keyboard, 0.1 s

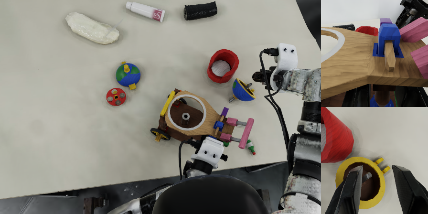R 292 599 332, -12 83 54, 98 19 -7, 34. L 149 578 182, 39 0 92, 92 -1 -39, 22. Camera 686, 0 93 37, 100 0 0

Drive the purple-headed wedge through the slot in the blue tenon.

R> d1 f1 w1 k1 e4 l1 L> a8 w9 q2 x22
